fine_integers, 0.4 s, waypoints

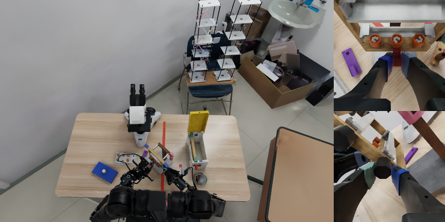R 234 -13 115, 67 74 -1, 52 -48 -71, 20. L 256 70 129, 60 -55 -57, -67 -74 1, 10. Camera -104 -26 1325, 52 1 -85, 3 -100 1
23429,-1291,11527,-17137,-492,-11648,1981,25589,6960,12889,23524,-9051,12201,962

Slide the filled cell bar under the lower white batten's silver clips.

23422,-1281,11526,-17138,-502,-11647,704,26404,6106,12697,23442,-9085,12188,0
